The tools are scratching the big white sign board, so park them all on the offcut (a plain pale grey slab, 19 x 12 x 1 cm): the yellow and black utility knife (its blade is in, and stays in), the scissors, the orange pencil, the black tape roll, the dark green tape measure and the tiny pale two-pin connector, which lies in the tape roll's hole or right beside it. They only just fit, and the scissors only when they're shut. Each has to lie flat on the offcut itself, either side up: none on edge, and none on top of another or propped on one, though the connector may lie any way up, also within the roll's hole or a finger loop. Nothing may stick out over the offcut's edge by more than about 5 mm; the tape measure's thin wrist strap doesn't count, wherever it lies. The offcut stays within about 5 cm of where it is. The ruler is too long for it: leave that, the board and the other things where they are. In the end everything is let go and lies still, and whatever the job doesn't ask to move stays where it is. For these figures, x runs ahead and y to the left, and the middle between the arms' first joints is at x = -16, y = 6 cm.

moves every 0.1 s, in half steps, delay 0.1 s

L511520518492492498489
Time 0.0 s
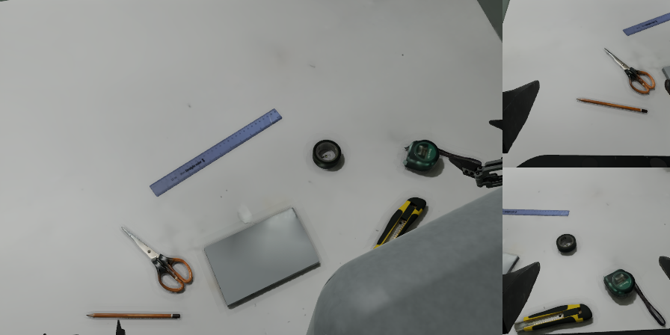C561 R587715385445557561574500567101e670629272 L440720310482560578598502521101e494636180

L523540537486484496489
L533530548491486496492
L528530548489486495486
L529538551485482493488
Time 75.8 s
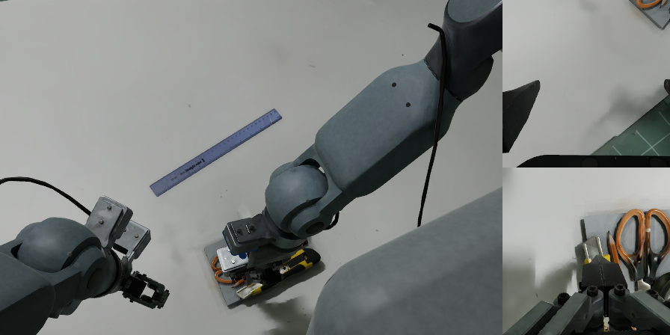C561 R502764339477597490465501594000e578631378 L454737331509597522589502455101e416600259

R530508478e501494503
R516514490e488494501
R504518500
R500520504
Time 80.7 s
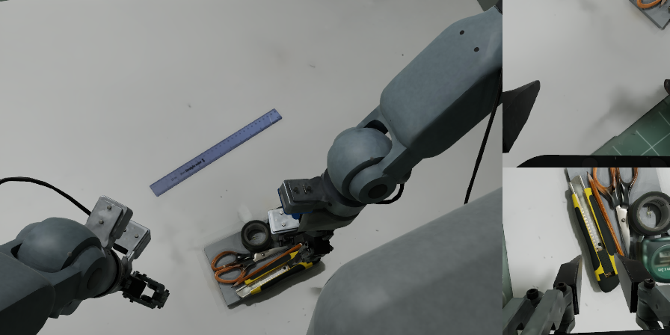C561 R521750349476597494481502598031e596615387 L454737331509597522589502455101e416600259

R558478547500512500515
R559480545500514500511
R558480542500514500518
R556480541498512499516
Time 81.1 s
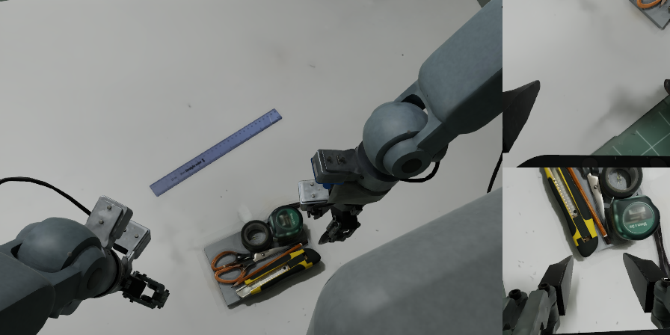C561 R532746359475597496490501599048e606607388 L454737331509597522589502455101e416600259

R558480542498512499511e549462498
R556480546500514500517e549462494
R557480544500514500515
R558480542500514500511
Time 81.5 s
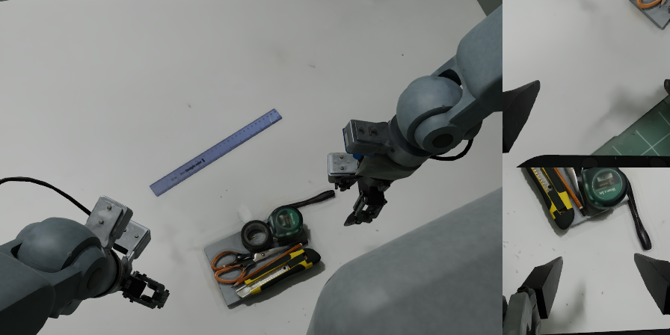C561 R542743367475597498498501600065e616601387 L454737331509597522589502455101e416600259

R557480544500514500517
R551480541500512500515
R543482535500510500511
R534486527500508500500
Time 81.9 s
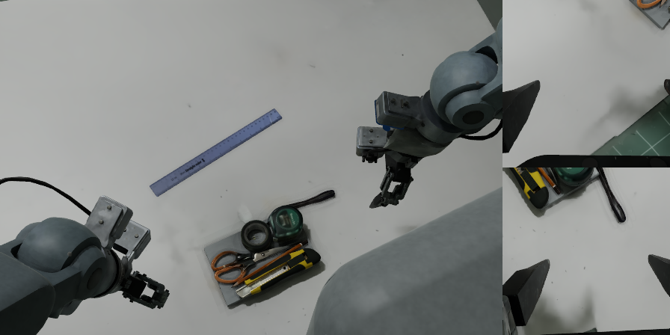C561 R554738377475597501508501600088e627595384 L454737331509597522589502455101e416600259

R528490520500508500512
R523492517500506500511
R520492514498506499508
R516494512
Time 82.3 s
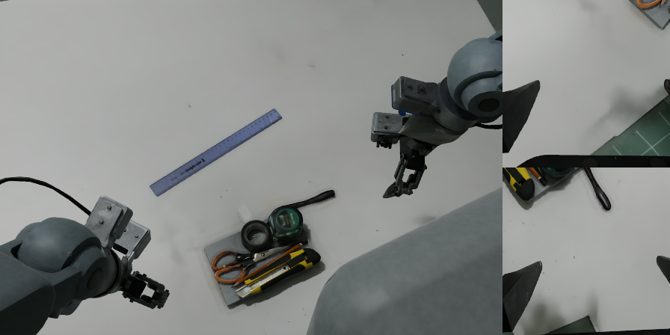C561 R559736381475597502512501599099e633592382 L454737331509597522589502455101e416600259

R516496512
R516496509500504500500
R513496510
R512496508
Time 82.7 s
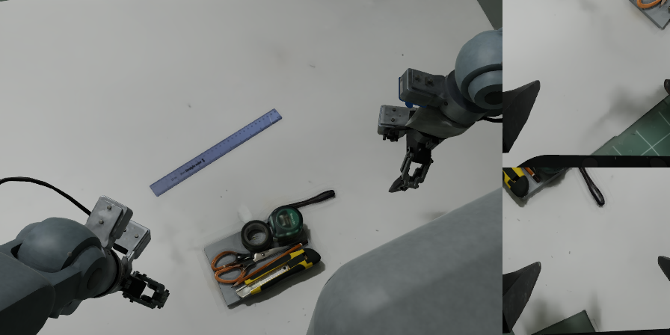C561 R561735383475597502514502599100e635591381 L454737331509597522589502455101e416600259

R512496508500504500500
R508498506
R504500502e497494503
hold
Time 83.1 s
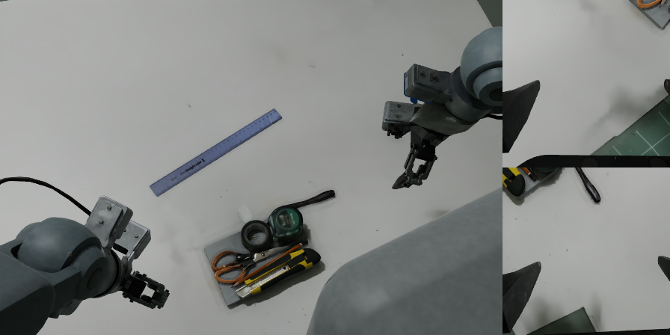C561 R563735384475597502516502599100e636590380 L454737331509597522589502455101e416600259

hold
hold
hold
hold
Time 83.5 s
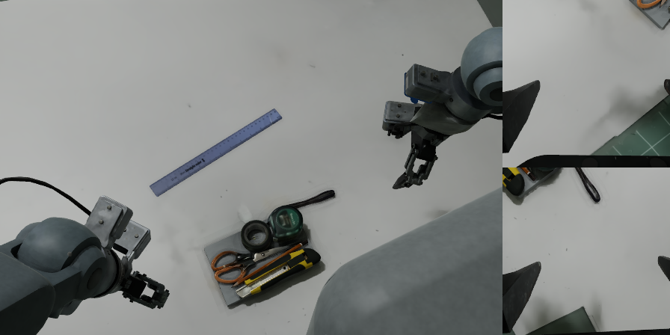C561 R563735384475597502516502599100e636590381 L454737331509597522589502455101e416600259

hold
hold
hold
hold
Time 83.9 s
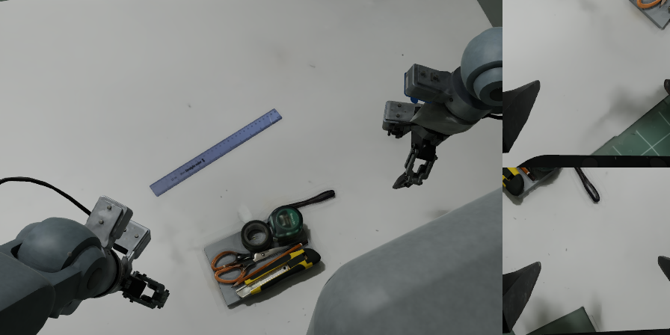C561 R563735384475597503516502599100e636590381 L454737331509597522589502455101e416600259

hold
hold
hold
hold
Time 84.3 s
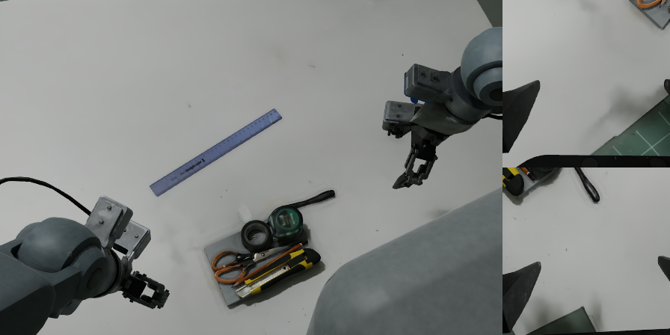C561 R563735384475597503516502599100e636590381 L454737331509597522589502455101e416600259

hold
hold
hold
hold
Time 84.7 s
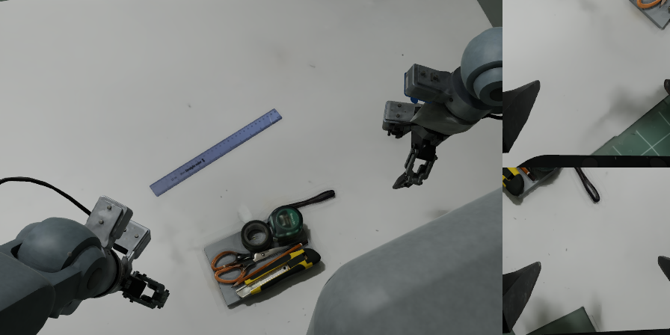C561 R563735384475597503516502599100e636590381 L454737331509597522589502455101e416600259

done
